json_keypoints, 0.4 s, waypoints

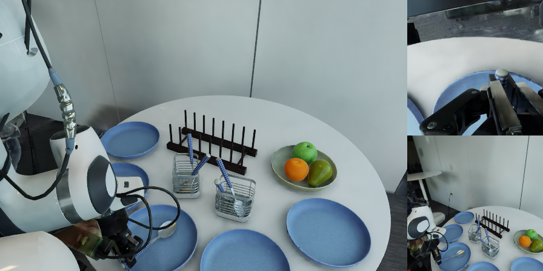R 293 70 54, -7 -23 -97, 11 96 -24, 15. Camera 10 -251 710, 73 33 -60, 41 -91 0
{"arm": {"points": [301.2, 97.5, 170.1, 290.9, 52.9, 57.9, 294.7, 86.5, 49.6]}}

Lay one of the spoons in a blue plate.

{"arm": {"points": [299.3, 97.4, 171.0, 288.8, 60.3, 56.9, 290.9, 79.8, 52.2]}}
